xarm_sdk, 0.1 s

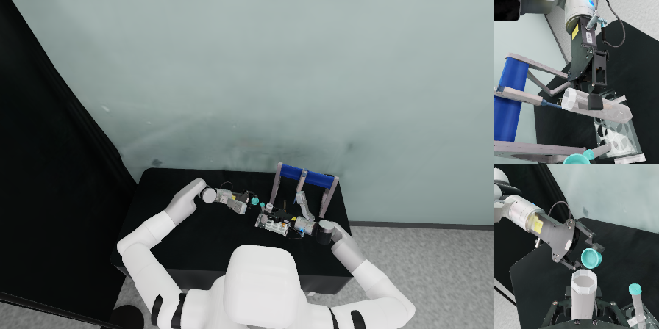R 442 -41 227, 41 89 -20, 79 -46 -42, 28. L 499 32 216, 26 -80 -54, -73 20 -66, 33. Camera -94 24 1215, 63 4 -78, 9 -100 1
right.set_servo_cartesian([442.4, -40.9, 227.0, -115.6, -62.4, -1.8])
right.set_gripper_position(336)
left.set_servo_cartesian([499.0, 31.9, 216.0, -129.5, -31.9, -138.2])
left.set_gripper_position(403)

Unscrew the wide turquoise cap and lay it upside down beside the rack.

right.set_servo_cartesian([453.8, -34.2, 212.8, -126.5, -69.2, 5.2])
right.set_gripper_position(0)
left.set_servo_cartesian([504.0, 38.6, 193.8, -132.1, -39.3, -130.7])
left.set_gripper_position(0)
